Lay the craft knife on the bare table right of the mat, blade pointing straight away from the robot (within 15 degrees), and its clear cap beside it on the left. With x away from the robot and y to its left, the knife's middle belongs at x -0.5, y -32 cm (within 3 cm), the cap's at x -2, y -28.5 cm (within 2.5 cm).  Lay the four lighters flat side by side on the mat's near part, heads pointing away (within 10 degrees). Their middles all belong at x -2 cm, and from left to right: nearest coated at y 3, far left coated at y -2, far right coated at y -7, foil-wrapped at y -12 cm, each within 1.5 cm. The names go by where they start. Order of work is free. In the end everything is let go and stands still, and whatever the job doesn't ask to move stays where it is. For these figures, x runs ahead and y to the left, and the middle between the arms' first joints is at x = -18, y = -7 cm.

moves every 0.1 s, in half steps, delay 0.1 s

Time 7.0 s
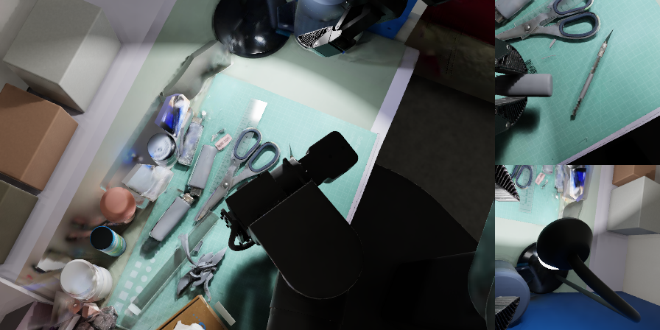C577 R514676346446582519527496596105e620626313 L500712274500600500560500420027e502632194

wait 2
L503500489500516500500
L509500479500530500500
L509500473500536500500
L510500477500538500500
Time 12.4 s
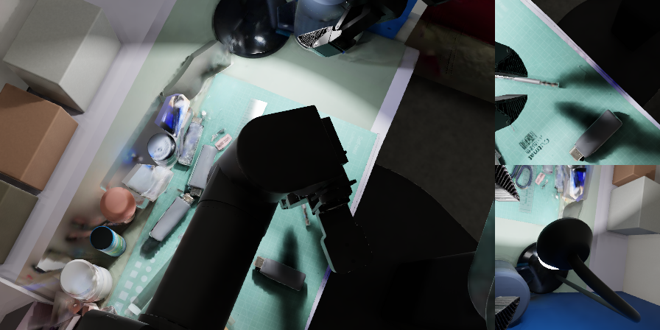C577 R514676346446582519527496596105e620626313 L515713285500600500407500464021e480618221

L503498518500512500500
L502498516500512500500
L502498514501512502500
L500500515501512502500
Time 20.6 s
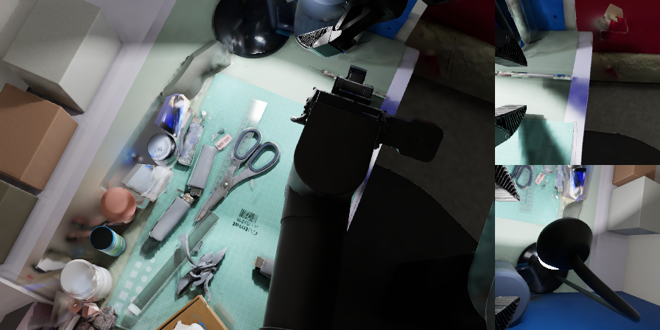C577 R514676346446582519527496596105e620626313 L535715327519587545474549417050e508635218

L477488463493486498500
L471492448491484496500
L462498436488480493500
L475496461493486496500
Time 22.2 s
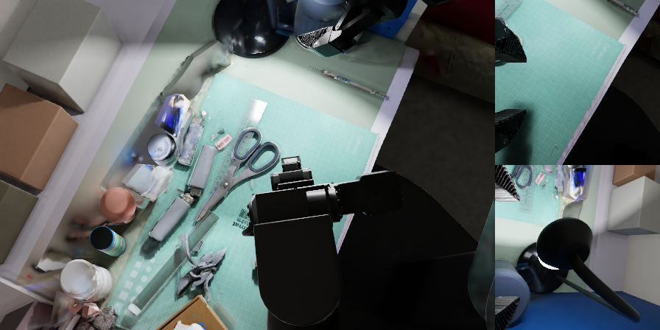C577 R514676346446582519527496596105e620626313 L513714286509596525519523404057e509632186

L477496461494486500500
L469498448491480498500
L461500434487478499500
L474498457492486500500
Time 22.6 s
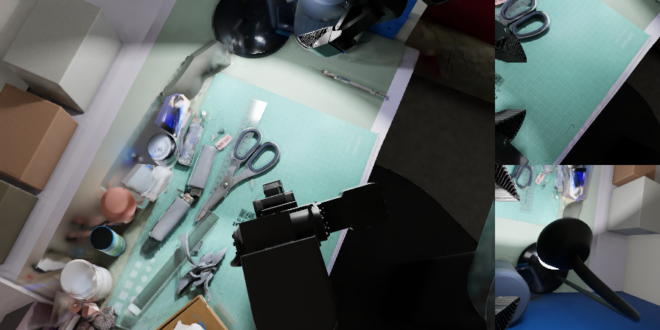C577 R514676346446582519527496596105e620626313 L507714275507598520530517406057e510630180

L476496459494486502500
L471496446492482500500
L463500431488478501500
L474498459494486502500
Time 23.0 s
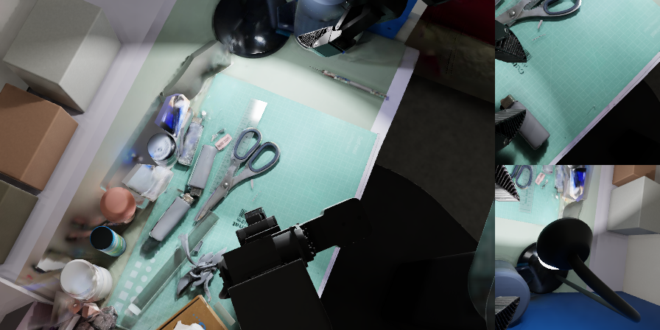C577 R514676346446582519527496596105e620626313 L502714265504599514541511410057e510627175

L476498459494486502500
L469496446492480502500
L462498438490478503500
L476498459494486502500
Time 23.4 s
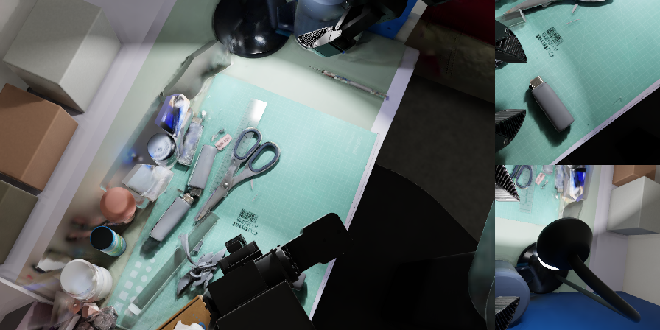C577 R514676346446582519527496596105e620626313 L496714255501600509552507415057e511624170

L480498466494488502500
L481498468494488502500
L481498468496490501500
L485498475498492501500
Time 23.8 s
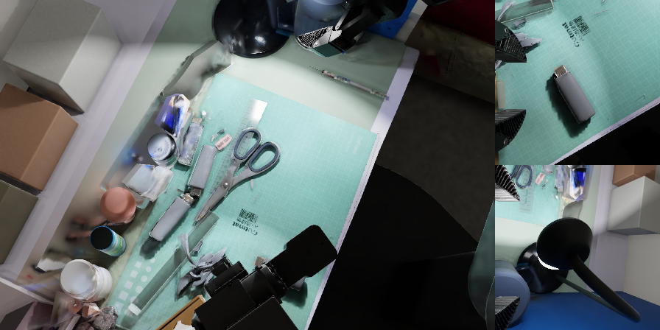C577 R514676346446582519527496596105e620626313 L492714247500600505559504419057e511622167

L487498481498492501500
L488498487498494501500
L490496486499494502500
L490498486
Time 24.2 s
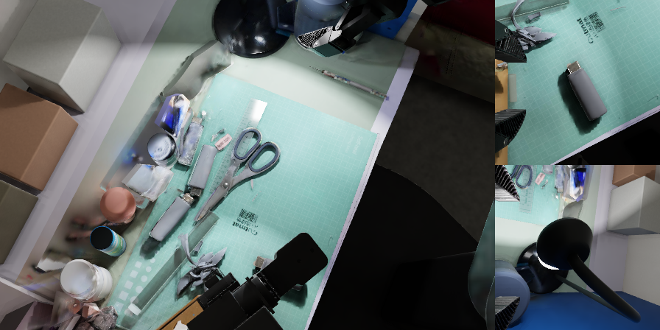C577 R514676346446582519527496596105e620626313 L490714243499600503563503422057e511621165

L491498488498496501500
L488498487498494501500
L492498492
L497498497
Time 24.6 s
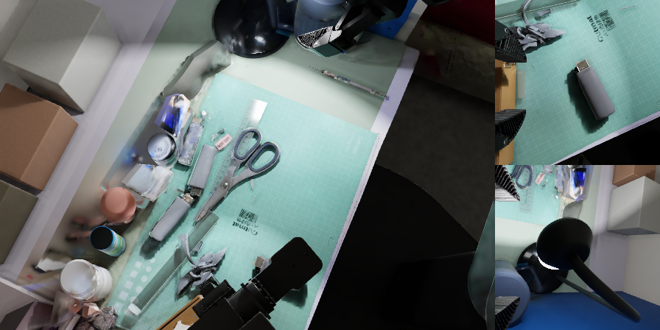C577 R514676346446582519527496596105e620626313 L489714241498600502565502424057e511620164

hold
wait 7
L496528501
L493554504498502501500
L496552501
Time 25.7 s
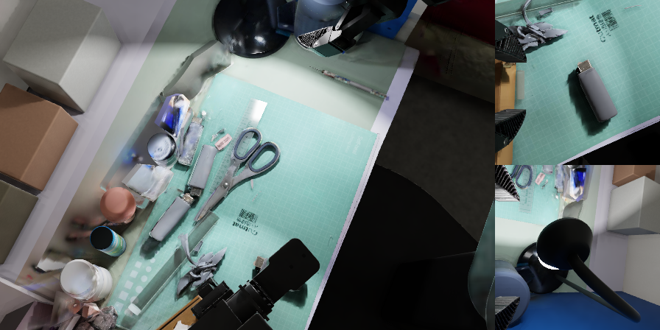C577 R514676346446582519527496596105e620626313 L488717241498600502566503425057e512621165

L498534501
L500516500500500500478
L501506502500500500478
L501502504500500500483
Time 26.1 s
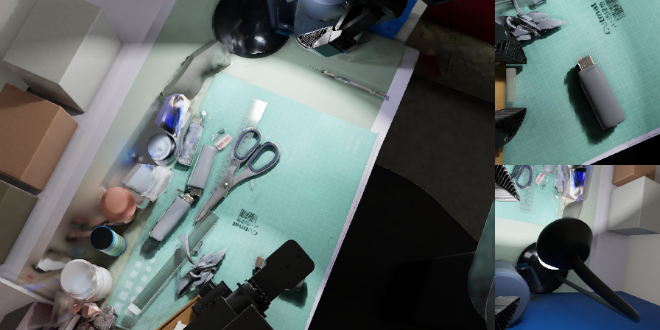C577 R514676346446582519527496596105e620626313 L488723241498600501565502424047e512623167

L501502502500500500493
hold
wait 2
L508492500500502500506
L517482502
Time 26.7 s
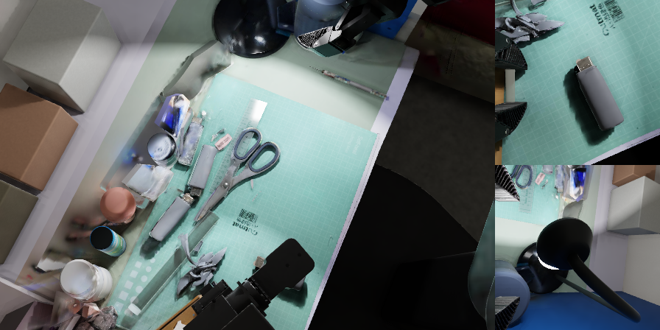C577 R514676346446582519527496596105e620626313 L488723241498600501565502424039e512623167

L526454503500504500500
L533434506500506500500
L521454507
L511486503
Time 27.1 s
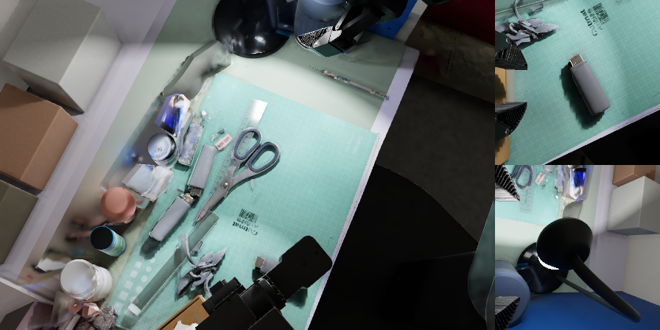C577 R514676346446582519527496596105e620626313 L492714242498600501563502423039e512621165

hold
hold
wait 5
L514498527506496498500
L527498555509494495500
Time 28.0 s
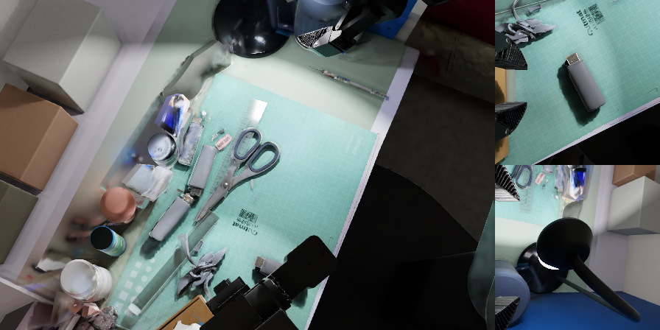C577 R514676346446582519527496596105e620626313 L493713242498600501564502423039e513621165

L540500570511492493500
L524502543507496494500
L522500542507496496500
L527502553509492495500
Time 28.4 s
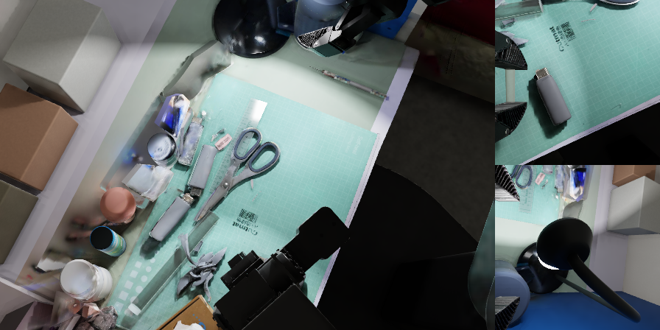C577 R514676346446582519527496596105e620626313 L499713253501600508567505426039e516626171

L536500571511492493500
L526502543507496494500
L524500541507496494500
L527500553509492494500
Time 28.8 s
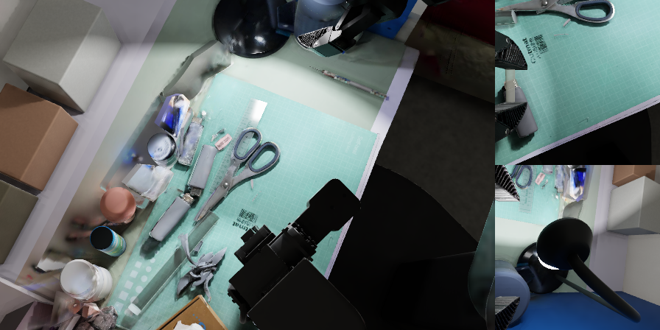C577 R514676346446582519527496596105e620626313 L504713263504599514570507429039e519630177

L535500569511492493500
L526502543505496495500
L526502541505496495500
L527502553509494494500
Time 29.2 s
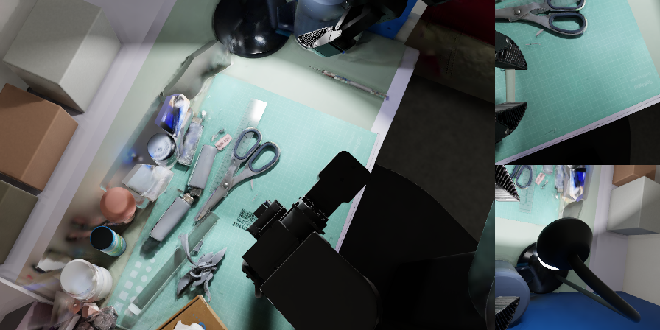C577 R514676346446582519527496596105e620626313 L509713274508598519573508433039e523634183

L537500569511492493500
L526502541505494495500
L526500543507496494500
L529502554508494492500
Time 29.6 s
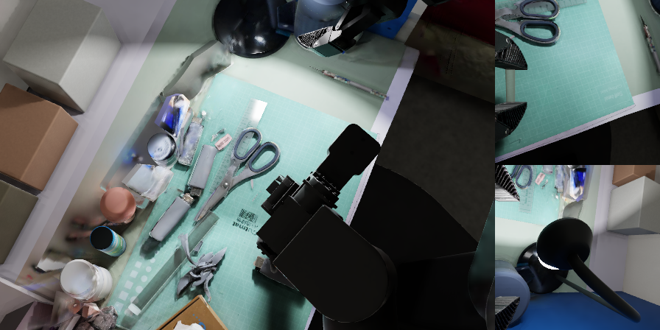C577 R514676346446582519527496596105e620626313 L515713284510596525577509436039e527637190

L537500567509492489500
L522500542505494495500
L521500540505494495500
L529502554509494494500
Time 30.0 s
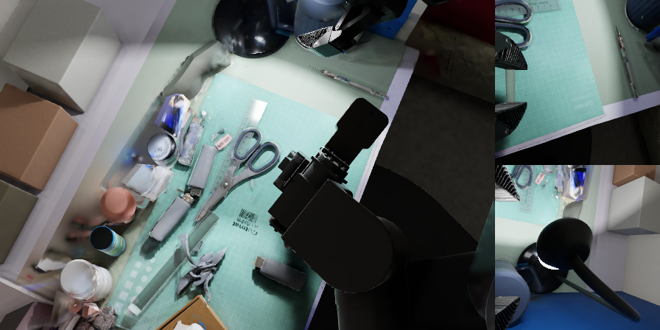C577 R514676346446582519527496596105e620626313 L520713295513594531580508440039e531639197

L539500566510494491500
L523502539504496493500
L522502542506496492500
L527502555508494492500e499502535
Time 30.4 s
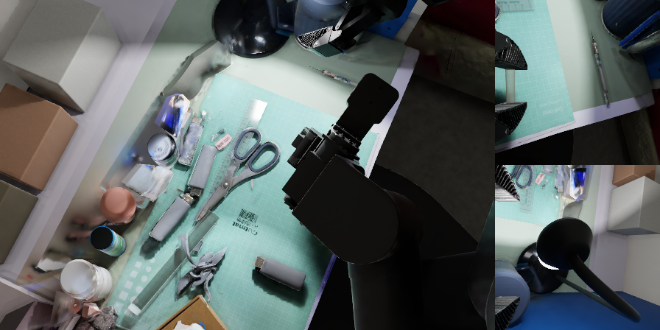C577 R514676346446582519527496596105e620626313 L526713305517592536582508443039e534640204

L537498567510492491500e499502544
L520498542505496495500
L520500542505496495500
L525504555506494492500
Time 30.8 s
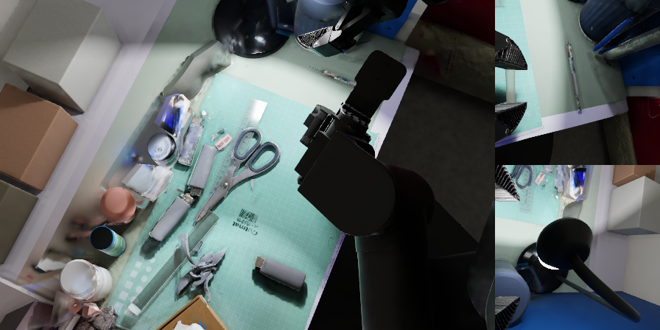C577 R514676346446582519527496596105e620626313 L532713315520589542585506447039e535640210

L534502563508494492500
L522502542506496492500e489500528
L516514527504496493500e478500516
L504522524503498497500
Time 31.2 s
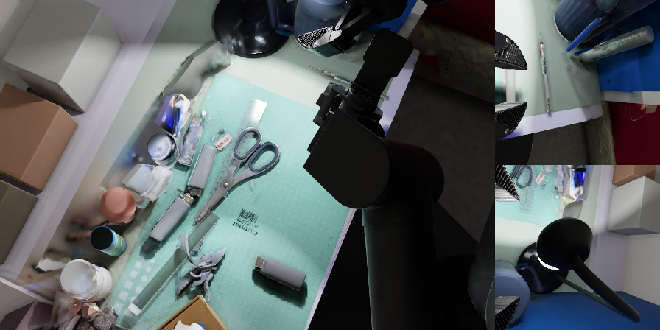C577 R514676346446582519527496596105e620626313 L537713325523585547587504451039e537640217

L510524522503498497500
L508518521
L506516513501498498500e480500512
L503510510501500498500
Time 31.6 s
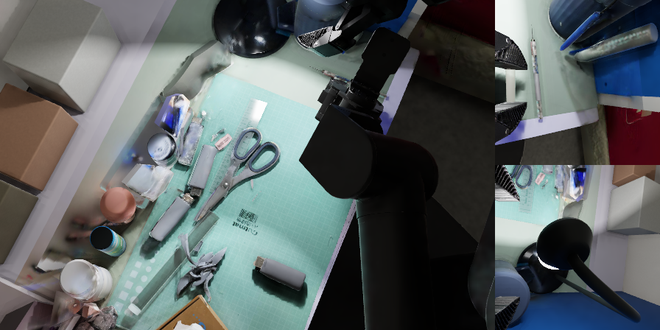C577 R514676346446582519527496596105e620626313 L539717329524584549588503453039e535639219

L500510506
L497514503
L497514503
L499514502
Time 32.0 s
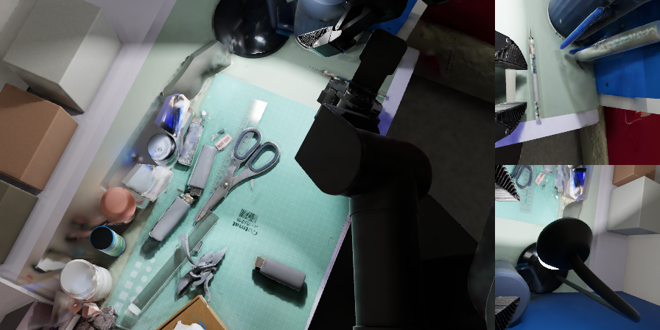C577 R514676346446582519527496596105e620626313 L539720330524583550588502453039e532639220

L499508502e476500502
L499502502500500500514e480500501
L494500502501500502512
L499498502502500499509
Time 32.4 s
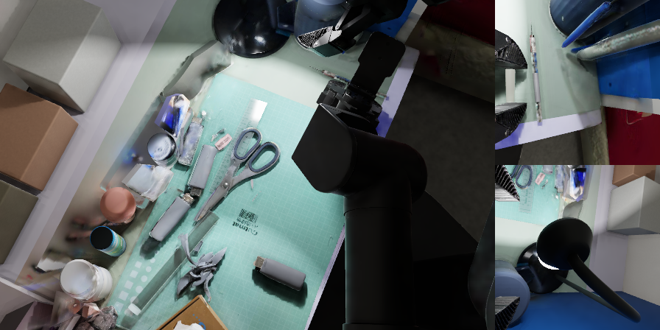C577 R514676346446582519527496596105e620626313 L539722330524583550588502453044e530639221

hold
hold
hold
hold
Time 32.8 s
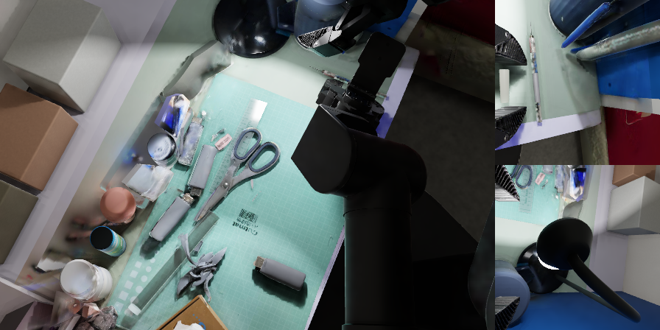C577 R514676346446582519527496596105e620626313 L539722330524583550588502453050e530639221

hold
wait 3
L492480488
L487460476
L482460478501514512500
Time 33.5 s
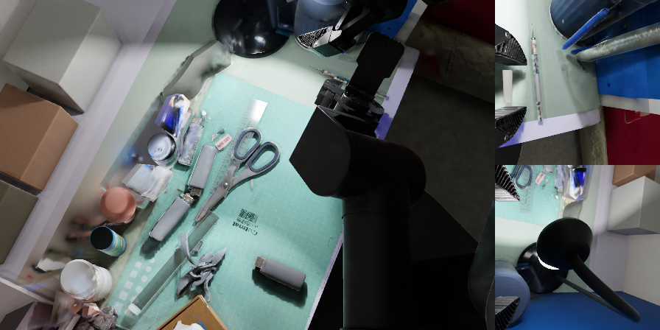C577 R514676346446582519527496596105e620626313 L538719329525583550588502453050e528639219

L485470483503526520500
L479478485504532524500e432492485
L475480484504534524500e426488487
L470482481502534524485
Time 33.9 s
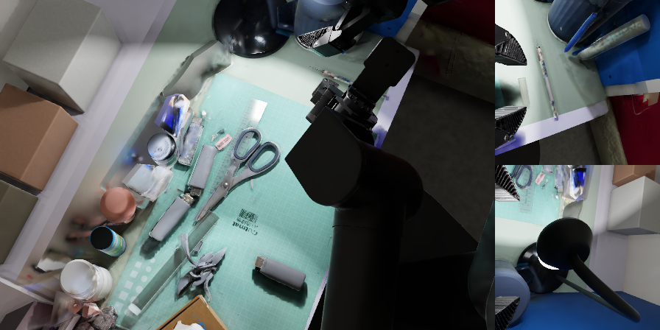C577 R514676346446582519527496596105e620626313 L534713325523585548578513439050e520639214

L472484481502534524485
L472490481502534524489
L470494479502534522500
L470496479502534522500
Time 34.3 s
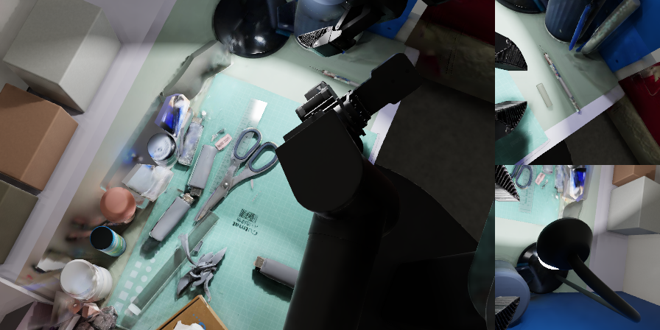C577 R514676346446582519527496596105e620626313 L529710321520588544558526423037e507636212

L467498478502534522500
L469498477502534522500
L467500478501534520500
L470502479501536520500
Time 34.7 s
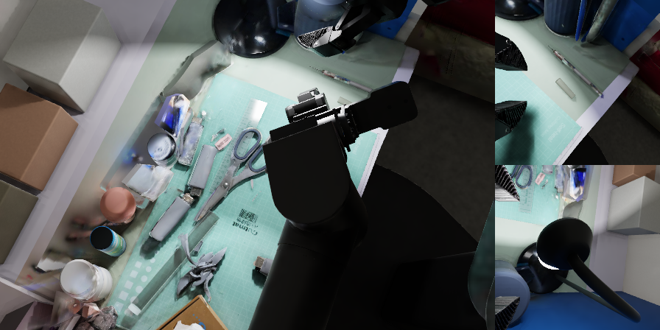C577 R514676346446582519527496596105e620626313 L523710317517590541534534412036e497631210

L465502478499536521500
L465504476499534521500
L465504476499534521500
L467504476499534519500
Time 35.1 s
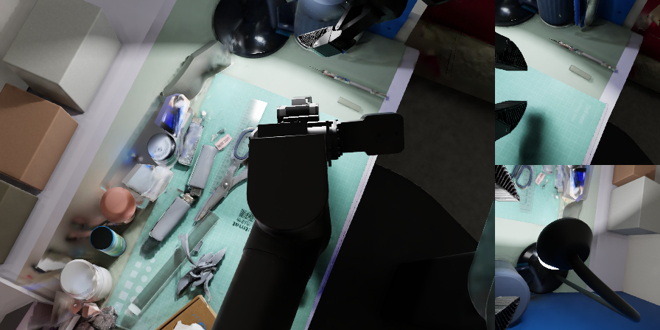C577 R514676346446582519527496596105e620626313 L517709313515592538506537407036e488626209

L465502476499534519500
L463502477499536519500
L465504476497536519500
L463504479497534519500
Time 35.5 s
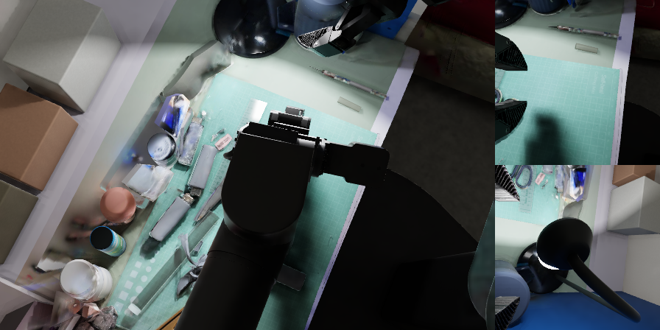C577 R514676346446582519527496596105e620626313 L511709308512593534478536409036e481620209

L465504478499536519500
L465502476498536517500
L464502475496536518500
L463502477496536518500
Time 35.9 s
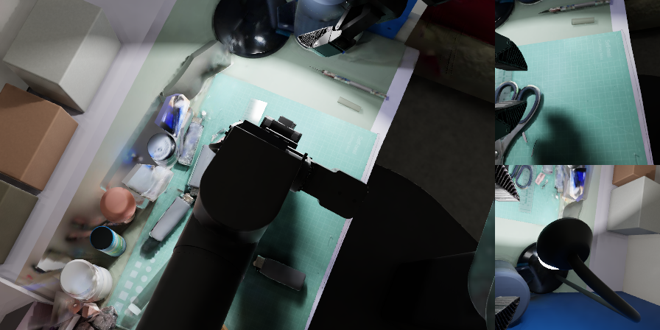C577 R514676346446582519527496596105e620626313 L504709304509595530451530418036e475613211

L465504478496536518500
L465502478496536516500
L467502478496536516500
L463502479496536516500e484476510
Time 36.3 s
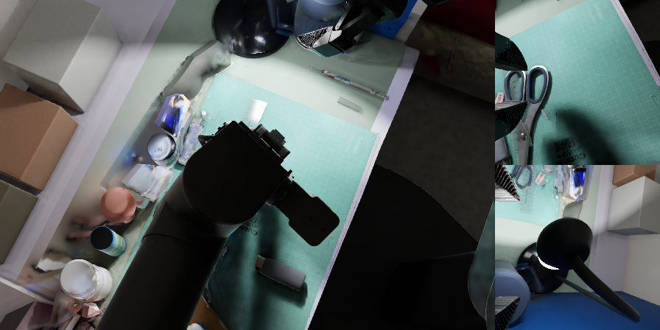C577 R514676346446582519527496596105e620626313 L498710299505596526429522433036e470607213

L467502478495536514500
L466500480495536514500
L466500480495538514500
L465502478495538514500
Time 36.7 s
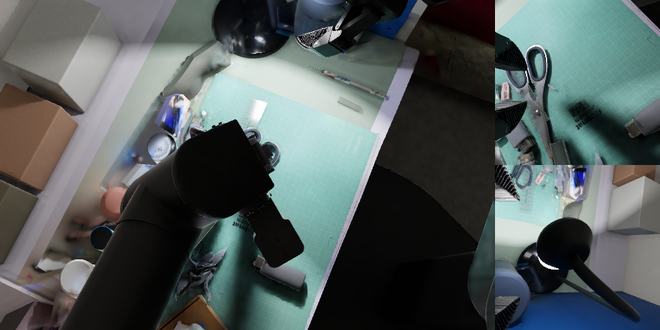C577 R514676346446582519527496596105e620626313 L492710295502597522412513454036e467602216

L465502476495536514500
L467502476493536512500
L467502478493538512500
L465502478493538512500
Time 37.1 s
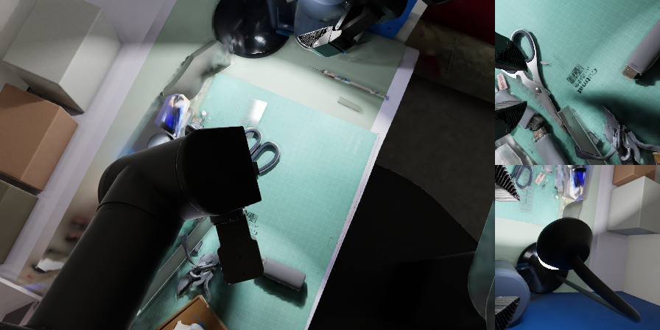C577 R514676346446582519527496596105e620626313 L486710291500598519402504479036e464596220

L465502476493536512500
L467500476493536512500
L469500477492538510500e494484510
L469500477492538510500e496486509
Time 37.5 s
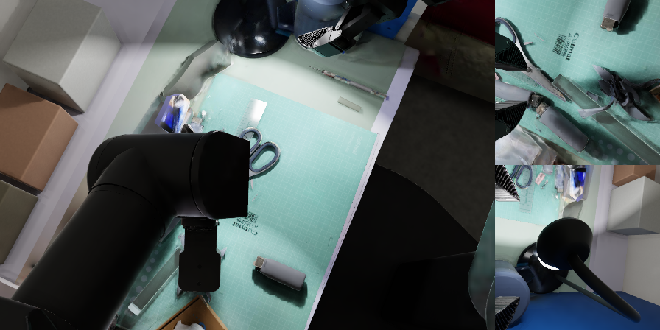C577 R514676346446582519527496596105e620626313 L479710287496599515400495505036e462590224

L471500479492536510500
L471500477490538509500
L470502475490538509500
L469500477492534508500
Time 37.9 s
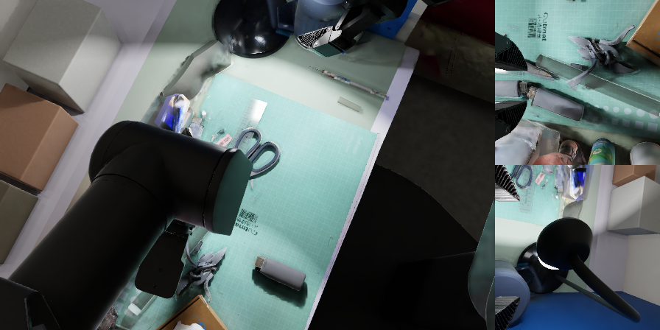C577 R514676346446582519527496596105e620626313 L473710283493599511406490532036e461586226

L476502480493530506500
L479502483493524506500e498494499
L489502489495514503500e500506492
L496502493496510501500
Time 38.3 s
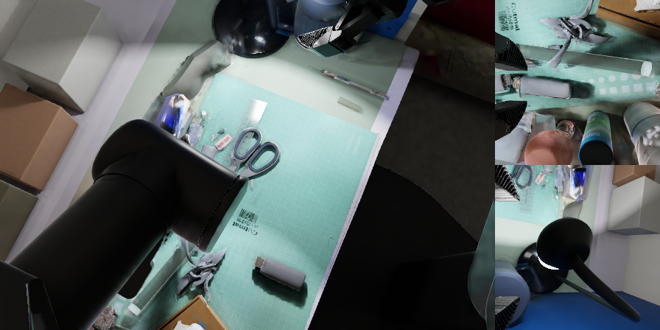C577 R514676346446582519527496596105e620626313 L467710279490599508414487550036e461582228

L496502493498514501500
L491502488497516503500
L488502487495516503500
L489500491495516503500
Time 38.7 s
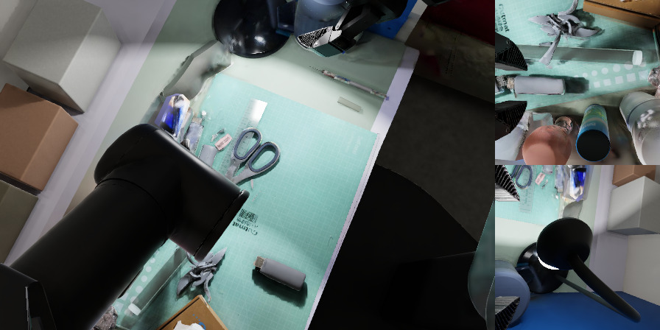C577 R514676346446582519527496596105e620626313 L466710278489599507419487558036e460582227

L492500494499508502500e500504492
L497502495e499510488
L505504497
L506502500
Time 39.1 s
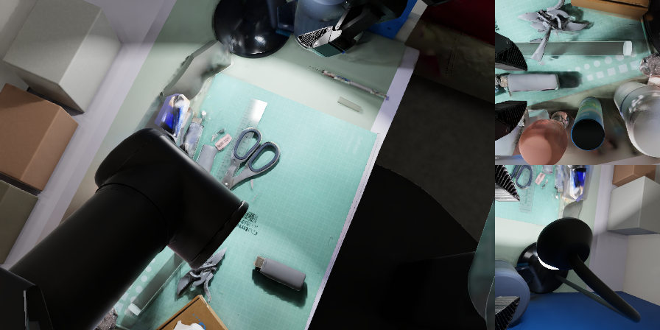C577 R514676346446582519527496596105e620626313 L464710277488599506422487562036e460581227

L504502501
L504502499
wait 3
L499530502
L499560502
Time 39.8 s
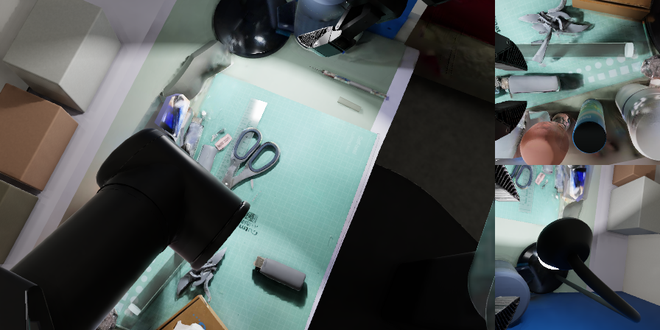C577 R514676346446582519527496596105e620626313 L465710277488599506422487562036e461582227

L501548496
L500530492
L494524500e508528492
L495520497498500499484e506524490
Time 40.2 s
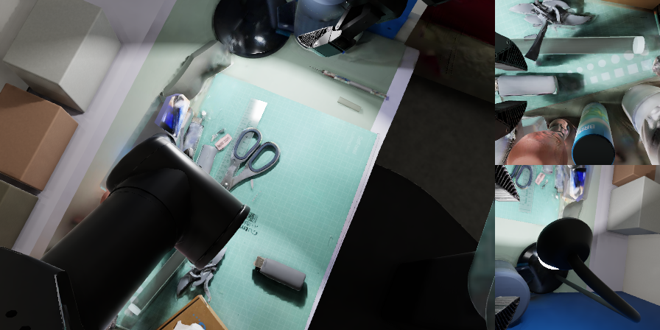C577 R514676346446582519527496596105e620626313 L464718278488599506423487562036e463588229

L501508498499500498484
L497500503500500500488
L499500498500500500494
L498500499500500500494
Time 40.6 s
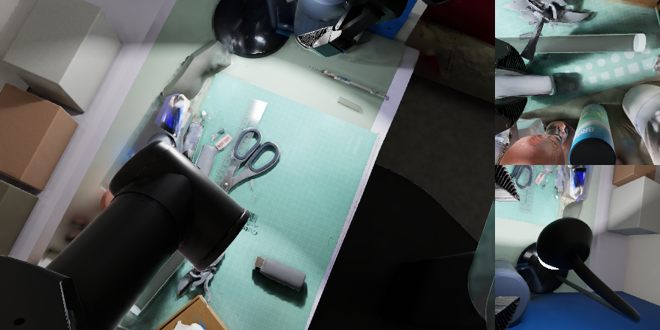C577 R514676346446582519527496596105e620626313 L464720278489599506423488562027e463590228

L498500499500500500494
L495490491499500502504
L495480481
L490454472497500503500
L487432466
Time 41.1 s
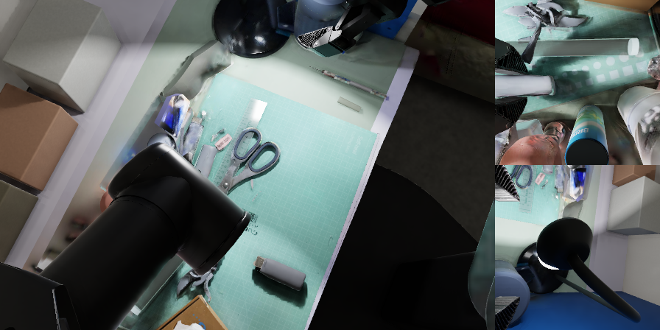C577 R514676346446582519527496596105e620626313 L464717275488599505423488563027e462588226

L490452484
L493482498
L499496502
hold
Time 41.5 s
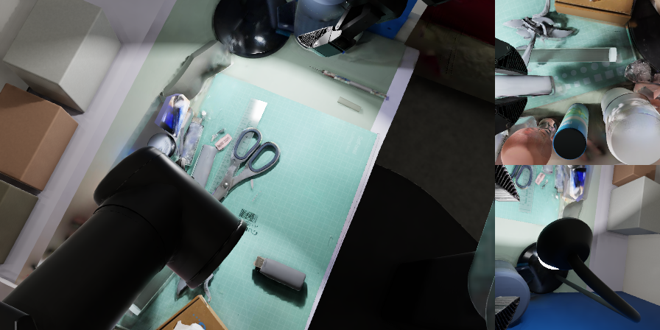C577 R514676346446582519527496596105e620626313 L463710272487599504423488563027e460583223

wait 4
L516500500499484498500
L532502497501468498500
L543504499503462495500
L545504496503460495500
L543504499503460495500
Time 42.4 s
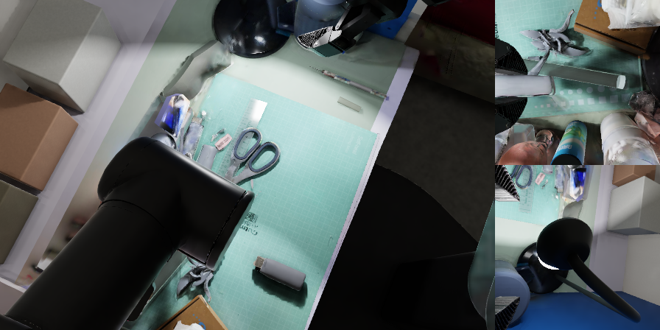C577 R514676346446582519527496596105e620626313 L468710271488599502411488545027e461588220

L545504498503460495500
L543504499501460496500
L545506498501460496500
L543506497503460495500
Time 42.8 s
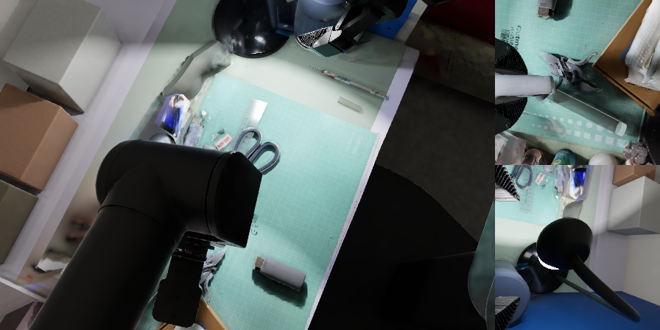C577 R514676346446582519527496596105e620626313 L476710271489599501402490518027e465598216

L544506492501460496500
L542506495501460496500
L545506496501460496500
L542506493501460496500
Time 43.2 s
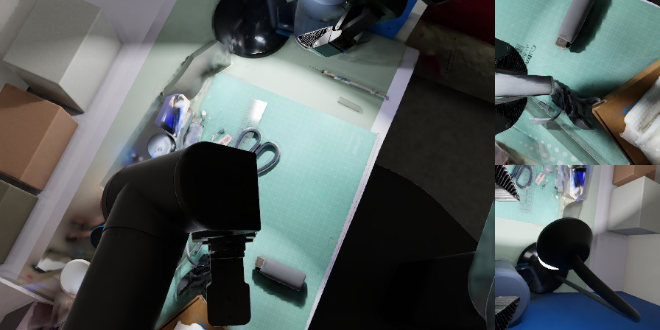C577 R514676346446582519527496596105e620626313 L485710270492600499401492489027e468605211

L544504494501460496500
L546504494499460496500e530538467
L548504493499460496500e534540466
L550506495501460496500
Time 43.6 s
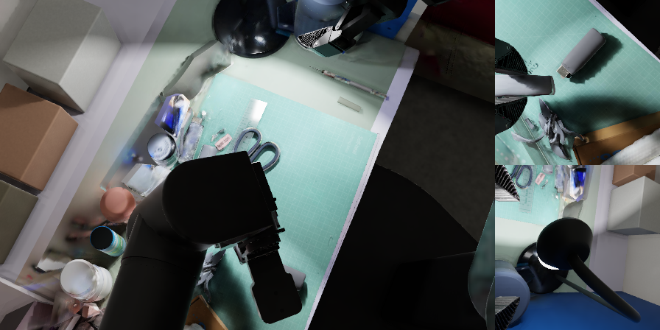C577 R514676346446582519527496596105e620626313 L492710270493600497408493461027e473611206

L548504493501460496500
L548504493499460496500
L548504493499462498500
L550506495499462498500
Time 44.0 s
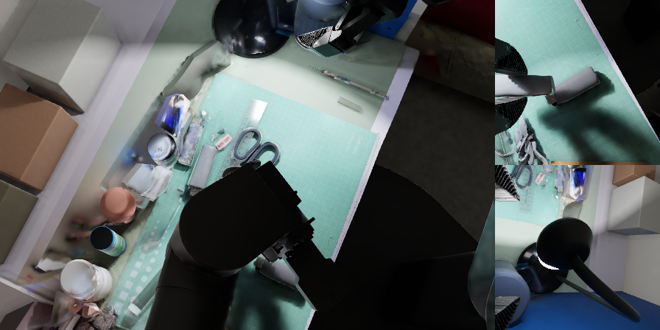C577 R514676346446582519527496596105e620626313 L500711269495600496423494436027e479617199

L550506493499460496500
L546510494497460497500
L542514493498462499500
L530510496499478498500
